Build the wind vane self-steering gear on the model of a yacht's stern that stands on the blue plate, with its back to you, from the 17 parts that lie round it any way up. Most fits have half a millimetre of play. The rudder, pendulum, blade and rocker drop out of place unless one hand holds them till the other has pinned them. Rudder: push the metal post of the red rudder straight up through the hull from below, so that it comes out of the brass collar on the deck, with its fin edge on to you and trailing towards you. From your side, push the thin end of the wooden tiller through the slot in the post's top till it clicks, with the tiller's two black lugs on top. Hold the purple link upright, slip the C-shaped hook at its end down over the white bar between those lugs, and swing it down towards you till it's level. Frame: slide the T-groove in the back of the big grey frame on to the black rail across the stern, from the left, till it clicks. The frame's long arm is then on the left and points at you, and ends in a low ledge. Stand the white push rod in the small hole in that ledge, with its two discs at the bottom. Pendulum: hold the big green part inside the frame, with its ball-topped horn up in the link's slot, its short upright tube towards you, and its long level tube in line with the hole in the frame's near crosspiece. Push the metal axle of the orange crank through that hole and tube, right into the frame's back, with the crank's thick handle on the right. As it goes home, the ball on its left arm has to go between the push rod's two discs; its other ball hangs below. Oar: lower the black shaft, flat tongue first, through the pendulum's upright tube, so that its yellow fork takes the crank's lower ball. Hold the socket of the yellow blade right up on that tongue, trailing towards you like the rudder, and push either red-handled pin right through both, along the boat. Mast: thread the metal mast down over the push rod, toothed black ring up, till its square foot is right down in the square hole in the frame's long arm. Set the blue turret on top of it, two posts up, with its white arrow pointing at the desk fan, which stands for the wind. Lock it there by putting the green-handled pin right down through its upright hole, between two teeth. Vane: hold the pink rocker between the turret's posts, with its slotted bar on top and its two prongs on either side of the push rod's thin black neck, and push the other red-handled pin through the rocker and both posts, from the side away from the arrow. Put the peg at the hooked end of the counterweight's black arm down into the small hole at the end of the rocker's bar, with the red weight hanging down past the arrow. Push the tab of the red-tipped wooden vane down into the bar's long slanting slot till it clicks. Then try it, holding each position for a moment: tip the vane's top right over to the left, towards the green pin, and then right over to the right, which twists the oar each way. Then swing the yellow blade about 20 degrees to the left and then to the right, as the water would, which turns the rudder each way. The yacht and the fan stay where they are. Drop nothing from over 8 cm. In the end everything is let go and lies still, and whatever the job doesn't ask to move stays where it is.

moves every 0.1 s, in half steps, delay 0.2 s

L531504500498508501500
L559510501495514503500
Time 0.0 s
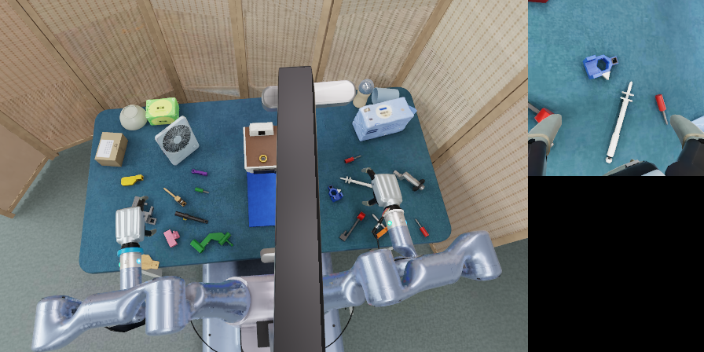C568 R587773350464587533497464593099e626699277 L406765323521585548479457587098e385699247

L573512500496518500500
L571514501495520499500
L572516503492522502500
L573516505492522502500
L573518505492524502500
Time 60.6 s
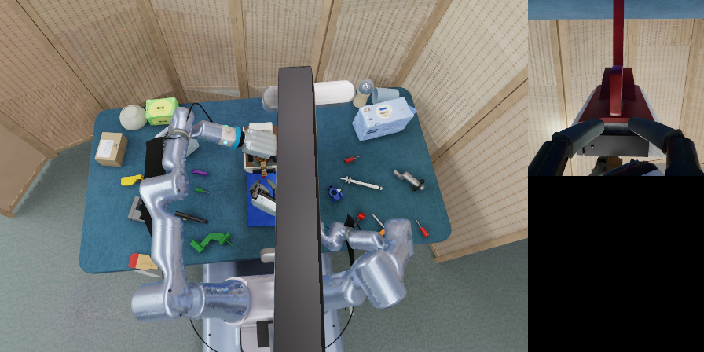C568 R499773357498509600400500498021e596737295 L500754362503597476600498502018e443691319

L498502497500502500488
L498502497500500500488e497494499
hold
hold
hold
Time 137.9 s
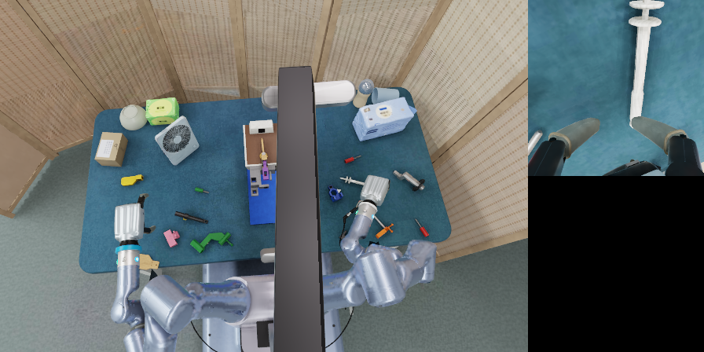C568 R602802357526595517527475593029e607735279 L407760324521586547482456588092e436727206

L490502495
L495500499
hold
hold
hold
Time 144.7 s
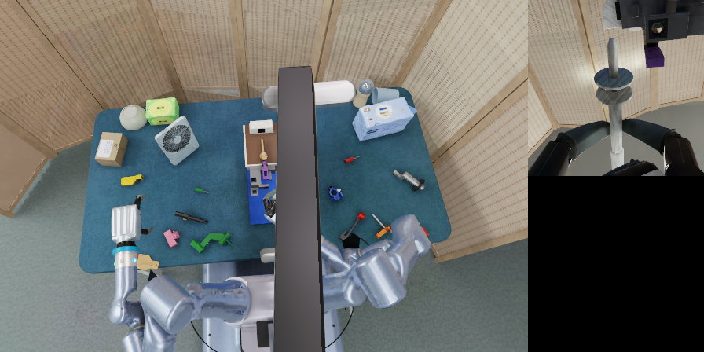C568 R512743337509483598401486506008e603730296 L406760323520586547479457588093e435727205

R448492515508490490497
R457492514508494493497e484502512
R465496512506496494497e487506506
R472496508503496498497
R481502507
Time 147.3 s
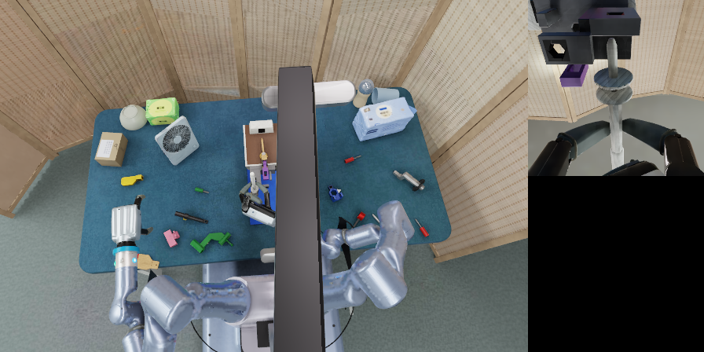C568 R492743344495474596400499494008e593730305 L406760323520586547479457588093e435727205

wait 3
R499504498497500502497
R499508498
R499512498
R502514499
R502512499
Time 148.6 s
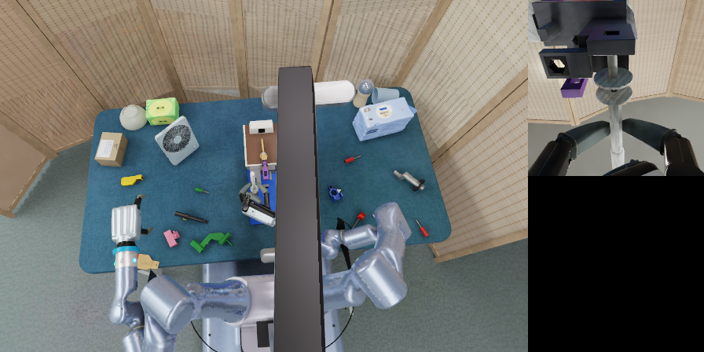C568 R492746344496475597400497495008e592731305 L406760323520586547479457588093e435727205

R498506497
R498506497
R500506496
R498506497
R498504497
R499504498
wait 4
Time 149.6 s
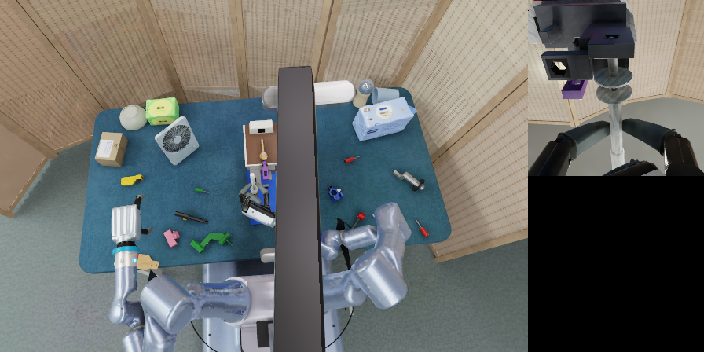C568 R492746344495476597400498495008e591731304 L406760323520586547479457588093e435727205

R500506500
R500512500498502501497
R500510500
R500510500
R500512500
R500510500
R500506500
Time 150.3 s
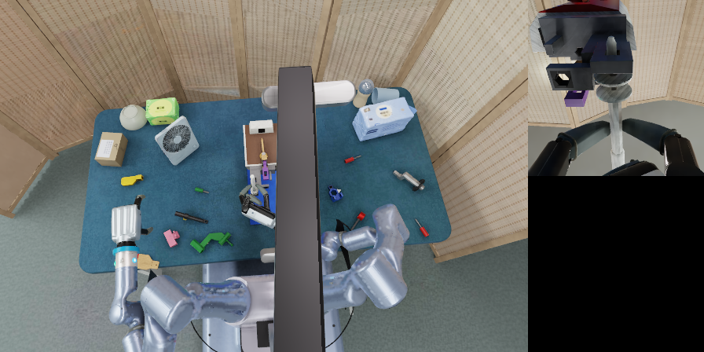C568 R492749344496477597400497495008e591733304 L406760323520586547479457588093e435727205

hold
hold
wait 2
R500500500500500500524
R500500500500500500524
R500500500500500500514
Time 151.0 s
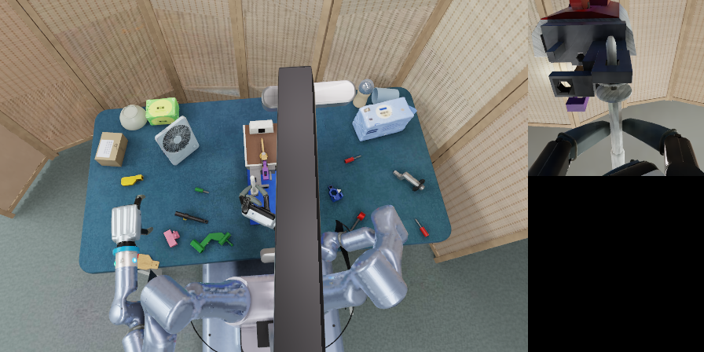C568 R492751344496477597400497495008e590733303 L406760323520586547479457588093e435727205

R502494503
R502496503
R502496503
R502498503
R501502495
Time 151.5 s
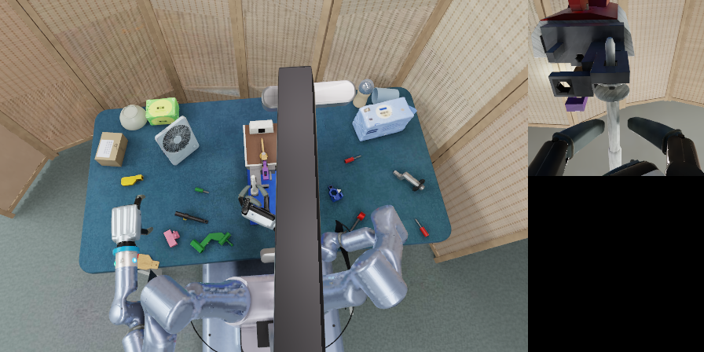C568 R491751343495477597400498495020e590734303 L406760323520586547479457588093e435727205

R501504486
R501508474
R499508468
R500506477
R499504479
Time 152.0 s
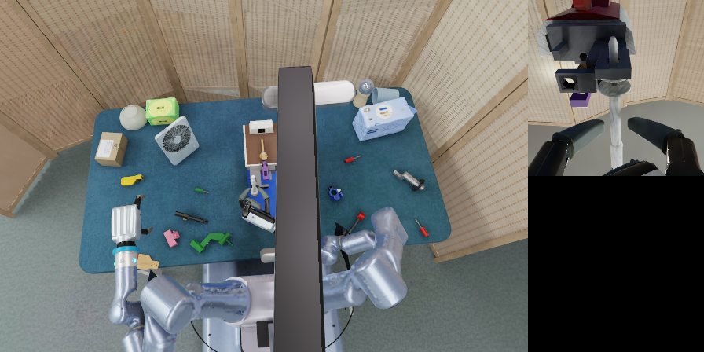C568 R492752341496477597400498496020e590735302 L406760323520586547479457588093e435727205

R500504481
R499504479
R501504483
R500504484
R500504484
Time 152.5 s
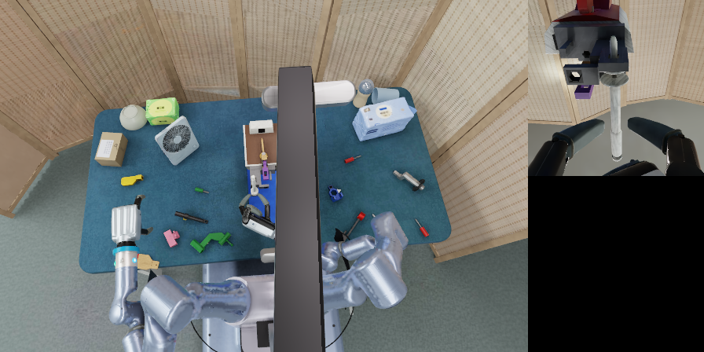C568 R492753336496477597400498495020e590737299 L406760323520586547479457588093e435727205

R500504484
R500502488
R499500494
R498500497
hold
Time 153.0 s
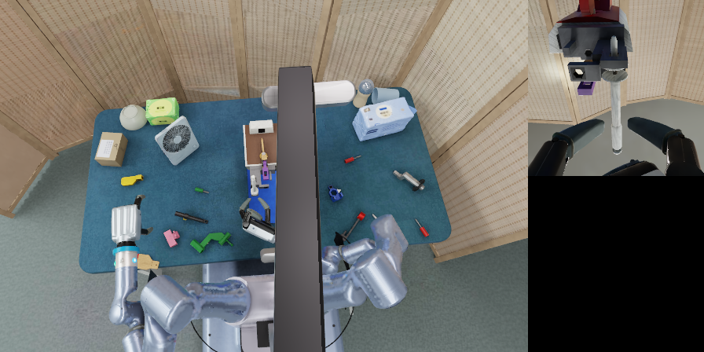C568 R492753333496477597400497495021e591738297 L406760323520586547479457588093e435727205

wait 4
R528510492496504500500 L512514493496508505500
R555522487493508500500 L521530485493516511500
R565526488493510500500 L526534482489520513500
R565524491491512501500 L525532487489520513500
R569526493491514501500 L523532491490520515500
R569526493489514502500 L521532492491520512500
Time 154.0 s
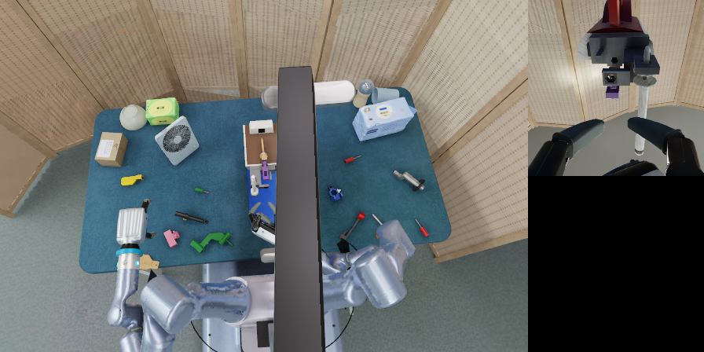C568 R500757331500481598400497500021e595738294 L408764321519589541489460591093e434725204

R569526493489514502500e534498451 L522528494491520512496
R570526495488516503500e533498447 L521528492489520513500
R570526495489518502500 L519528493489520513500
R570526495488518503500 L516528492489520513486
R570528492485518502500 L519528493490522515486
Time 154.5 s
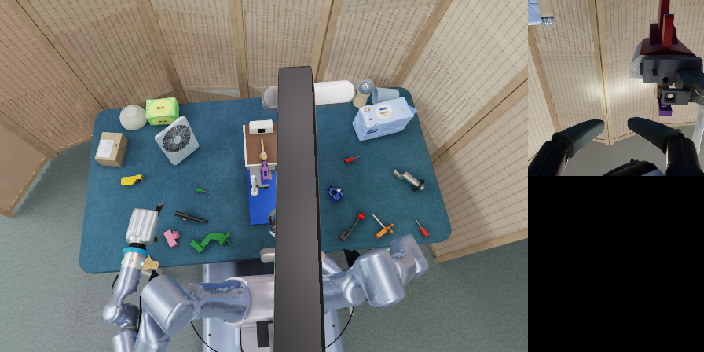C568 R519763329515492599401494514021e603738282 L414772319513594530511468594093e426723206

R569526493485520502500 L519528493492522514495
R569528493484520505500 L519528493489522513480
R569526493484520505500 L519528493489522513479
R564526494486520504500e518490456 L516526492489520513493
R563526492484520505500e515490456 L518528491489520513484
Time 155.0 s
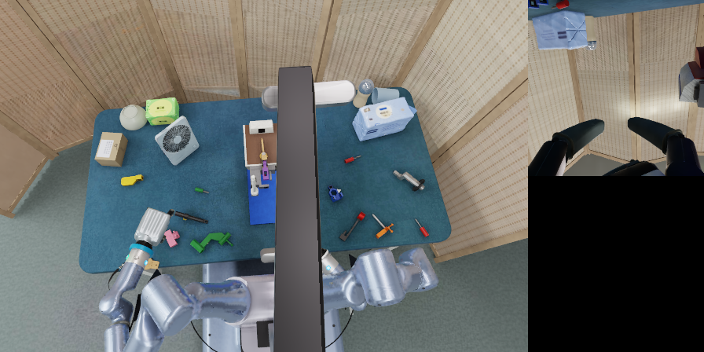C568 R535770327531506595405493531021e607736273 L418779317506598520532479592062e418720208

R568528492484520505500 L518532491490520515483
R562524495486518504500 L517528494492518514494
R560524491486518504500 L518534491490520515500
R566528490483522506500 L523540488489522516500
R560526491484520505500 L522538489489520513500
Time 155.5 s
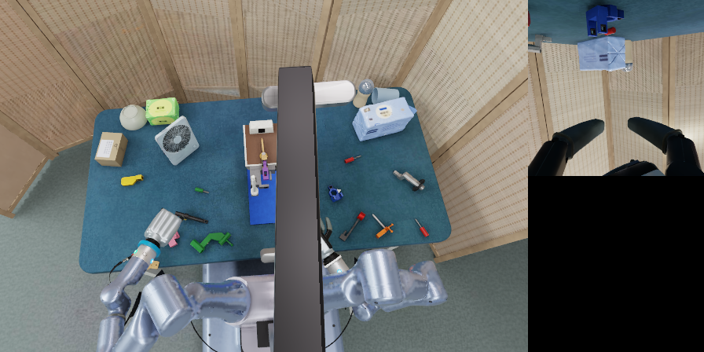C568 R551777325545520587412494547021e610734264 L423786316497599512549491587040e411718212

R558526491484518505500 L523546488493516511500
R561528489485518507500e512482469 L527558483495514510500
R561526489485518507500e512482469 L532558480492512507500
R564528489486518504500 L520532490495506503500
R566530490484518505500 L504510500
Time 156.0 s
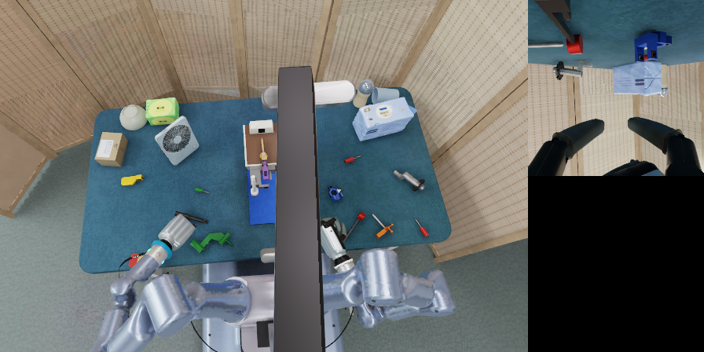C568 R566784322557536574422496562021e613731258 L430798312488599506562503578040e407719217

R566528490484518505500
R566528490484516505500
R565530488485516507500
R568530489486516504500e511480484
R568532489488514503500e510480485
